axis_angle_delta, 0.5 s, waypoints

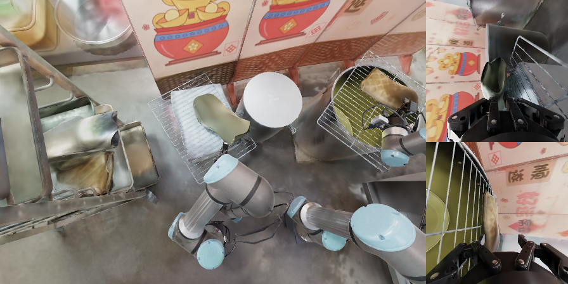R 544 -613 549, 77 -58 -27, 21 -17 96, 85. L 494 143 343, 91 -34 -22, -20 8 -98, 17. Camera 293 288 1302, 21 -8 -97, -11 -99 6

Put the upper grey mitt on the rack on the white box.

right position: 0.0 0.0 0.0; gripper: 8.4
left position: 0.7 -0.3 -1.0; rotation: 0.32 0.95 0.03 7.2; gripper: 3.7
